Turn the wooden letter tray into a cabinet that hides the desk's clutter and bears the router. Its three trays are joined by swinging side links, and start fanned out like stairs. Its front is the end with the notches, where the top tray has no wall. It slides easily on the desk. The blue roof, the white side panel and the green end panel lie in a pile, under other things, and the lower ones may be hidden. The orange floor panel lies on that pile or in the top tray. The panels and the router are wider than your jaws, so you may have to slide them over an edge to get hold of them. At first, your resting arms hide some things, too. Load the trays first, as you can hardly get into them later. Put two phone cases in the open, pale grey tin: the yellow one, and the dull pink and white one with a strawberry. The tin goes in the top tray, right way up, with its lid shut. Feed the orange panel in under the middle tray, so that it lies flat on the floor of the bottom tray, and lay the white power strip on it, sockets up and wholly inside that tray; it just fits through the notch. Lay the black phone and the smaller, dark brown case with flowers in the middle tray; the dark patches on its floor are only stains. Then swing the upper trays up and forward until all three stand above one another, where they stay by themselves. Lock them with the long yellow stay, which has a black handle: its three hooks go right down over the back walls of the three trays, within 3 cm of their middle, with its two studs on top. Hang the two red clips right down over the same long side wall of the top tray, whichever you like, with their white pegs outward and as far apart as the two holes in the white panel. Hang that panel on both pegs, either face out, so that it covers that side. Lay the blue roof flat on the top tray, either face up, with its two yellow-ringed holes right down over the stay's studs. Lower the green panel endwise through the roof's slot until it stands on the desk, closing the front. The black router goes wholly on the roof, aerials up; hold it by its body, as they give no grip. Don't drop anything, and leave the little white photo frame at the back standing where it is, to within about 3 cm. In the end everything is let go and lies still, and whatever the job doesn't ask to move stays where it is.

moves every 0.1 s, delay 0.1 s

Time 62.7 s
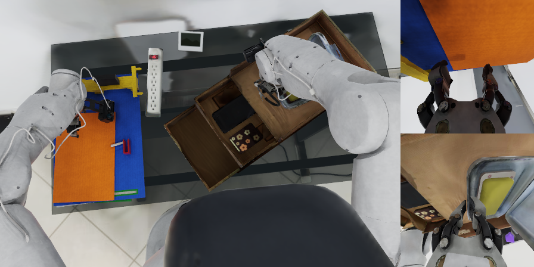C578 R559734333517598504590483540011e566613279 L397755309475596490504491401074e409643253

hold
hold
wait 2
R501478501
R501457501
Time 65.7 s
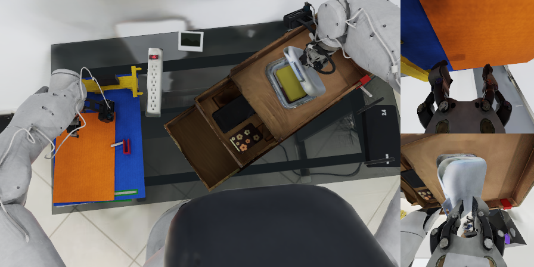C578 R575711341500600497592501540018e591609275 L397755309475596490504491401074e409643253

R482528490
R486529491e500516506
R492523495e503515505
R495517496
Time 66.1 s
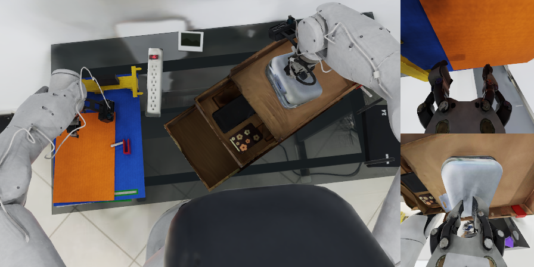C578 R570720339501600497591500540018e589612276 L397755309475596490504491401074e409643253

R499508499
R501503501
hold
hold
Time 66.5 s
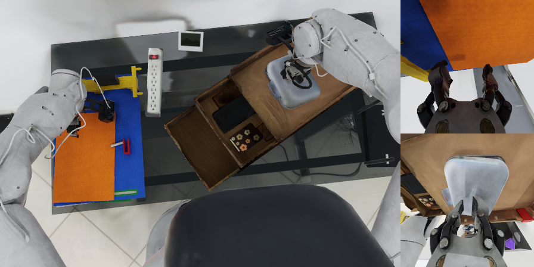C578 R569724338500600497591501540018e590615277 L397755309475596490504491401074e409643253

hold
hold
L501510500500500500537
L502520501500500500537
L502523499499500500526
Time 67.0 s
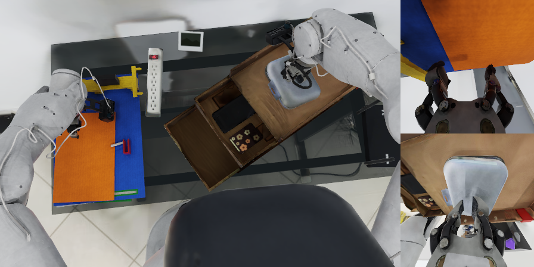C578 R569724338500600497592501540018e590615277 L398757309475596490504491400095e410644254

L500520498499500501507
L499515499e513506506
L499513498e512503506
L497505499
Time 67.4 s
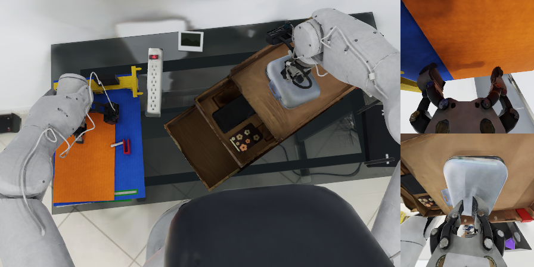C578 R569724338500600497592501540018e590615277 L399764309475596489504490401111e415649256

L497501500
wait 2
L499501500
L499502500
L500503500
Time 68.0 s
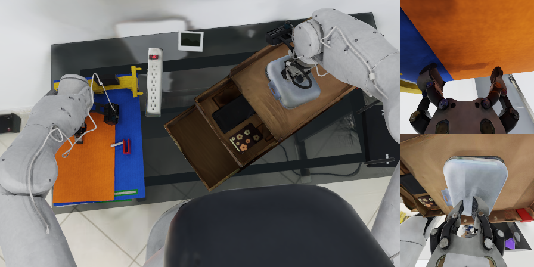C578 R569724338500600497592501540018e590615277 L398765309474596490504490401111e416650257

L500504499
L500505499
L499504499e506498504
L500500500
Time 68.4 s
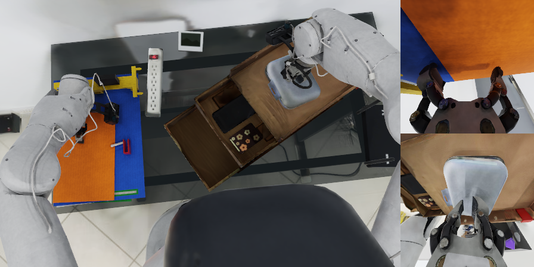C578 R569724338500600497592501540018e590615277 L398766310474596490504491401111e417651257

L500500500500500500500
hold
hold
L501501496
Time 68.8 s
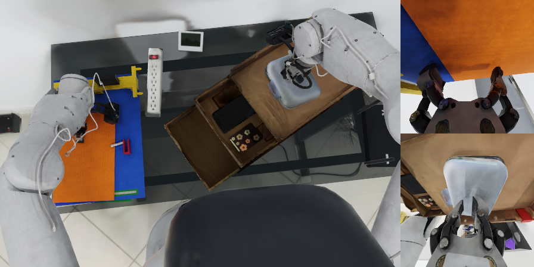C578 R569724338500600497592501540018e590615277 L398766310474596490504491401111e418650258

L501500494
L500500491
L500500492
L501500488
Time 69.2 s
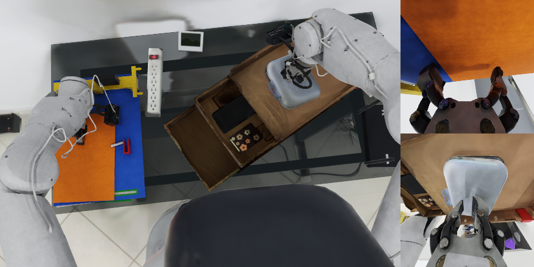C578 R569724338500600497592501540018e590615277 L398766308475596490504491401111e416648257

L501500485e494486500
L501500483e494485500
L499500482
L501501481
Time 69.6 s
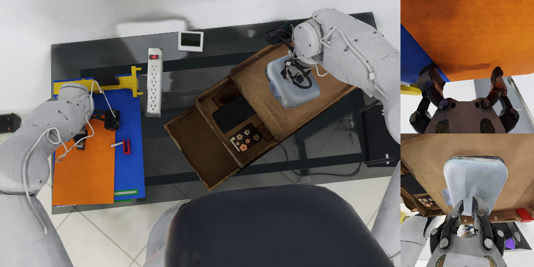C578 R569724338500600497592501540018e590615277 L399766304475596491504492400111e414643257

L501501480
L502501479
L501502479
L502502479
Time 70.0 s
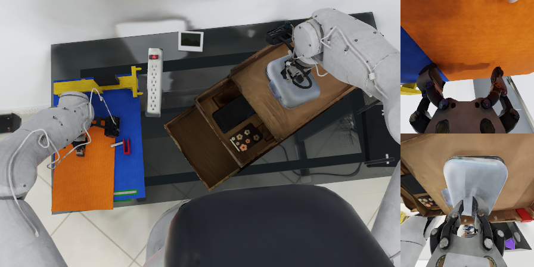C578 R569724338500600497592501540018e590615277 L400765298475596491504492400112e410640255

L502502478e495492497
L502502478e495492497
L501502478
L501502478
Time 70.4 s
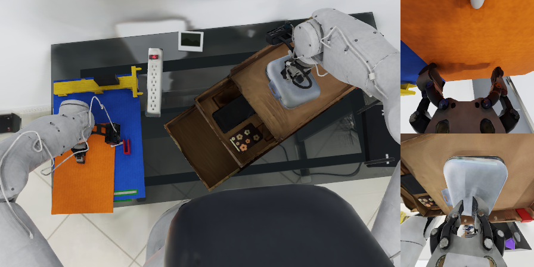C578 R569724338500600497592501540018e590615277 L400765292475596492504492400112e407637253

L502502477
L501502484
L500502490
L500502494
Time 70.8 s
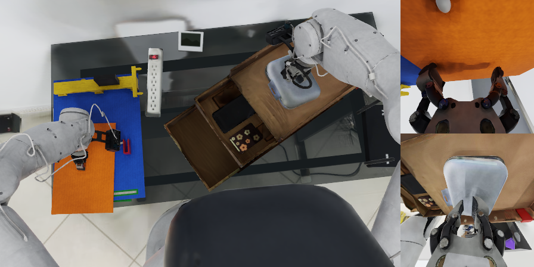C578 R569724338500600497592501540018e590615277 L401765287475596491504492400112e405635252

L500502494
L500502494
L500502494
L500502494
L500502494
L500502490
L501502485
L501501482
L501500481
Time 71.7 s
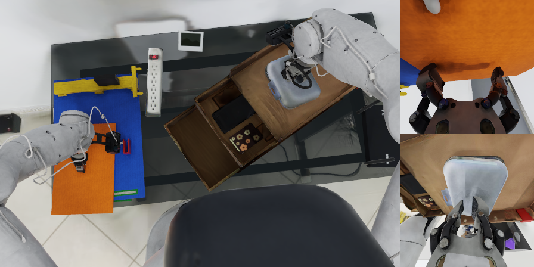C578 R569724338500600497592501540018e590615277 L401765285475596491504492400113e404635251

L501500482
L501499484
L501500486
L501500488
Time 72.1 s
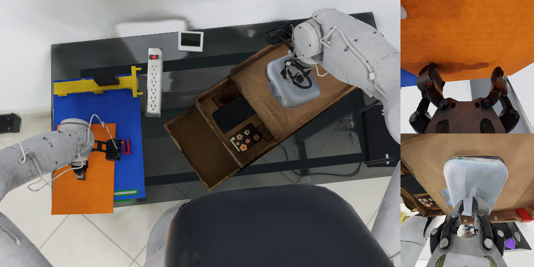C578 R569724338500600497592501540018e590615277 L402765279475596490504491400112e402633249

L500501490
L500502491
L500501491
L500501489
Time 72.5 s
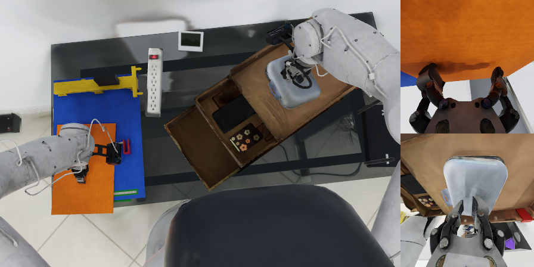C578 R569724338500600497592501540019e590615277 L402765276475596491504492400112e400633247

L500501490
L500501493
L499500496
L499500496
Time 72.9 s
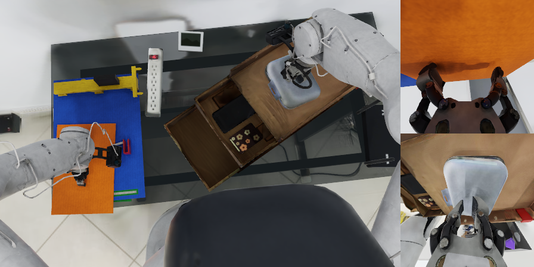C578 R569724338500600497592501540019e590615277 L402765274475596491504492400112e400632247

L499500497
L500500500
hold
hold
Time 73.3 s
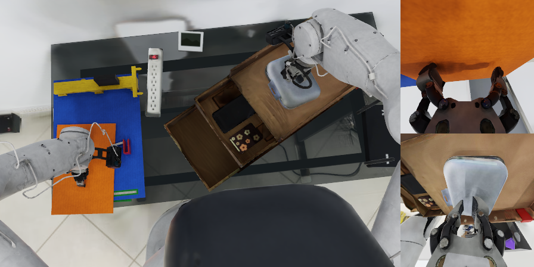C578 R569724338500600497592501540019e590615277 L402765274475596490504491400112e400632247

hold
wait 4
L499492506500500500488
L499484513500500500487
L497486525500500499491
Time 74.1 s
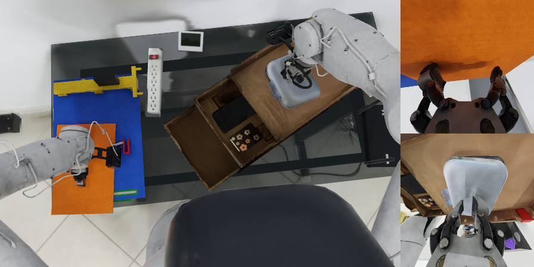C578 R569724338500600497592501540019e590615277 L402764274475596489504490401105e400632247

L494492533499500498500
L494496537498500498500
L494498536498500499500
L494499536498501499500
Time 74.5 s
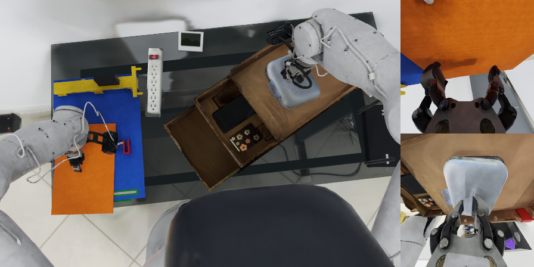C578 R569724338500600497592501540019e590615277 L400761287478596485503485401100e405633251

L493499536497501498500
L493501532
L494502527499500499500
L497507514
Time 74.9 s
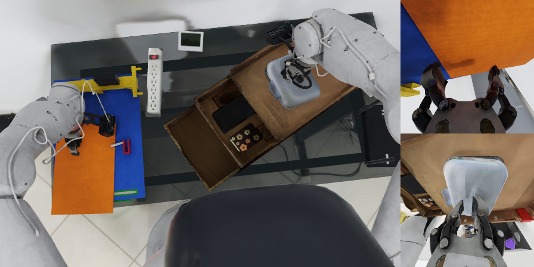C578 R569724338500600497592501540019e590615277 L398761298481596481501481402100e412639256

L498510507e514510507
L499507501e509503505
L497501501
L498499502
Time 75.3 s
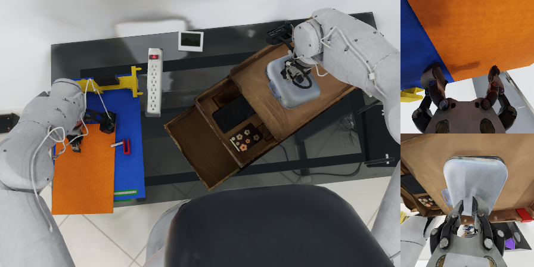C578 R569724338500600497592501540019e590615277 L398764300481596481501481402100e416643258

L499499502
L499499502
L499499502
L499499502
L499499502
L499499502
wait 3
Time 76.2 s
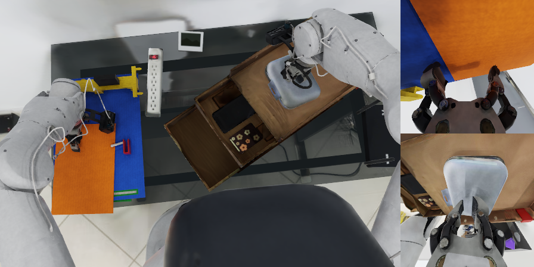C578 R569724338500600497592501540019e590615277 L398763300481596481502481402100e416643258

L500501500
L500502500
L500503500
L500503499
L500503499e508499504
L500504500e510499505
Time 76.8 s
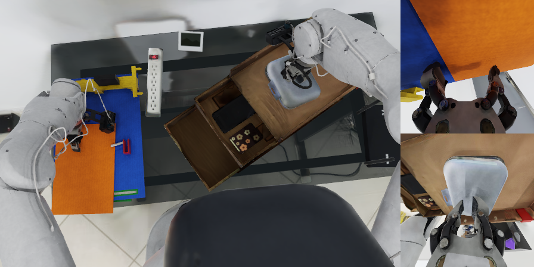C578 R569724338500600497592501540019e590615277 L398764300481596481502481402100e417643259

L500500500500500500500
L500500500
hold
hold
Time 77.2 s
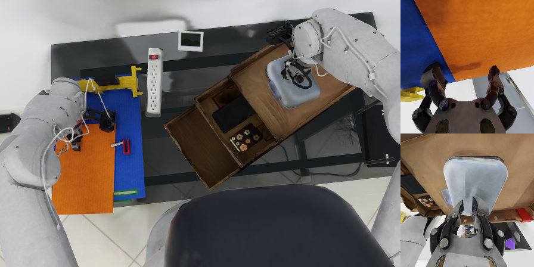C578 R569724338500600497592501540019e590615277 L398764301482597482502482402099e419643260

L500501493
L501502487499501501500
L501502483
L502503482
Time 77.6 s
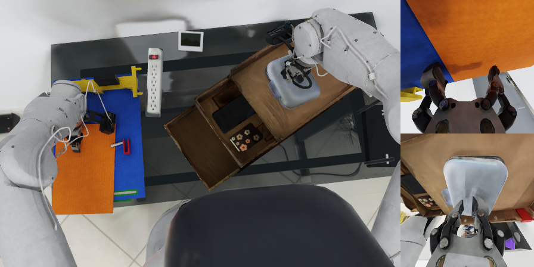C578 R569724338500600497592501540019e590615277 L398764299481596482502482402100e418641259

L502503480
L502502479e498488500
L502503479e500489501
L501501480
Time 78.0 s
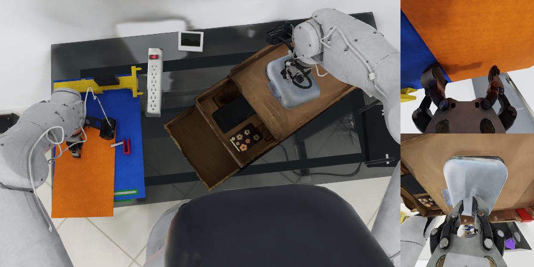C578 R569724338500600497592501540019e590615277 L398764295481597483502483401100e416637259

L502500482
L502501486
L501502489
L501502488
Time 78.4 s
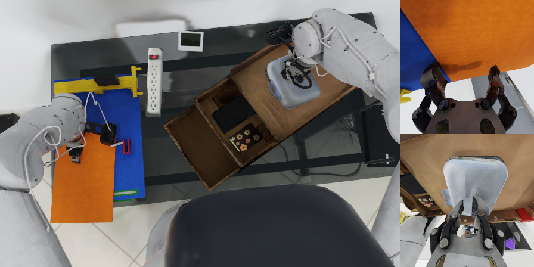C578 R569724338500600497592501540019e590615277 L399764291480596482501482402100e415634259

L501501486e502495502
L501501486e503495502
L500501490
L501502493
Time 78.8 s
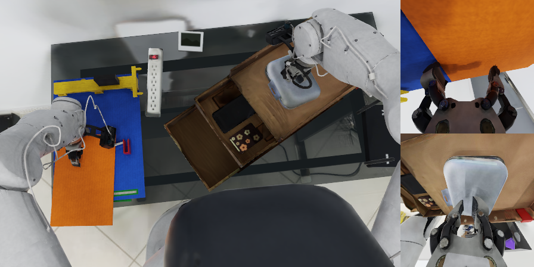C578 R569724338500600497592501540019e590615277 L399764288480596482502482402100e415632259

L501501494
L502501495
L500500500500500500500
hold
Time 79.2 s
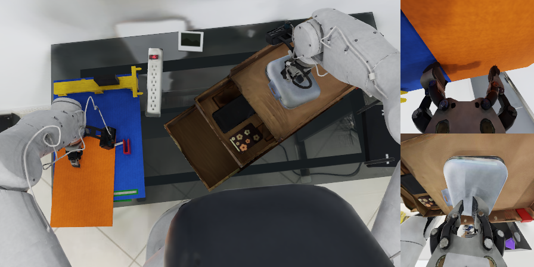C578 R569724338500600497592501540019e590614277 L399764287480596482501482402100e415631259

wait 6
R502481500500500501521 L499486502500500500460
R504462501501500501521 L498473505500499500460
R525469513507498504513 L481473507502494500460
R545487520511496506500 L466481507505490501475
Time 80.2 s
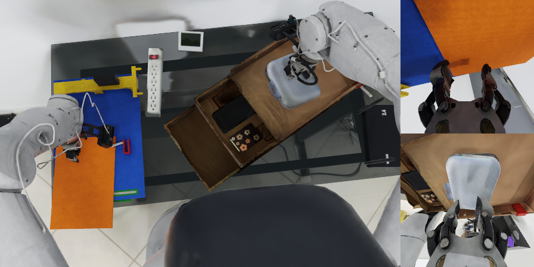C578 R571716339499600499591502542037e593611275 L398758288481596482503482402063e413628258

R565500520512497506500e549511482 L443493502507483502487
R566501522513496507500e549518481 L432499503508478502500
R565501525514496509500 L423503498509476501500
R565502525514496509500 L424504494509476501500
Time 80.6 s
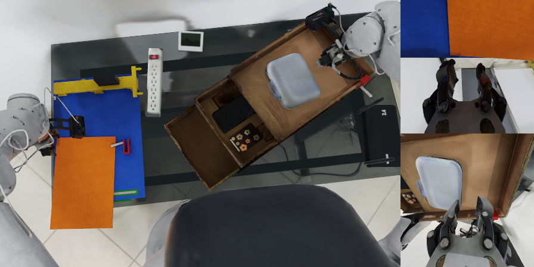C578 R596714351486597518586503551038e610616268 L373755290484598488531493405045e405631251

R568502524514496508500 L424503488509475500500
R571504523514497507500 L427502485510475499500
R551514515509499504500e507540501 L431498474510473497500
R530524508505500502500e500538505 L436496465510472495500
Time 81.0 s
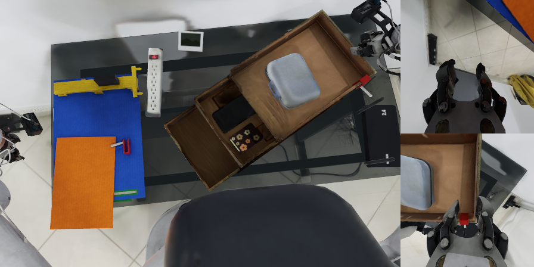C578 R621715361475591534583501556038e617626266 L345756283491600497563503422045e397641241

R507518503 L449490451508471494500
R504508500 L461486440505470493500
L486481435504469491500
R499499501 L502480435503469491500e465452432
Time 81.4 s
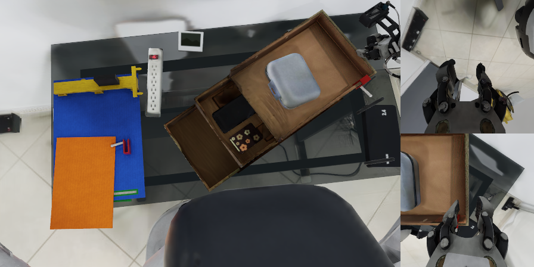C578 R623720361473590535583502556038e617633267 L330752264498600502587503451045e389643227

L522481441505468490500e471460410
L530483452508467491500
L538488462511467492500
L538492470513466494500
